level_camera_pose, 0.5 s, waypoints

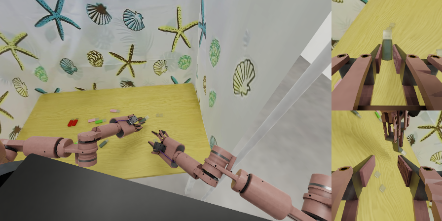R -58 623 360, -53 50 68, 33 -62 71, 41. L -126 653 475, 38 65 66, 59 38 -72, 19. Base. Head 15 50. Camera 728, 0 77 64, 100 0 0
R485656340447550568533438571041 L468663369538565566559538428019 B500500500 E500500

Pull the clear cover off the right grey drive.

R483658343447551568533438572042 L466661358562564545502556417013 B500500501 E500499
